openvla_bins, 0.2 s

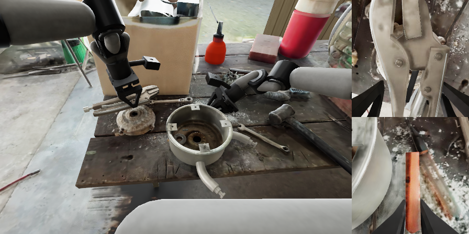R 113 -19 613, -71 55 43, -5 -65 75, 16. L -139 -58 537, 9 67 74, 47 63 -62, 64. Base. Camera 452, 0 -70 -72

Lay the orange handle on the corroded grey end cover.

131 97 125 130 124 125 0 141 139 102 131 119 118 64 128 128 128
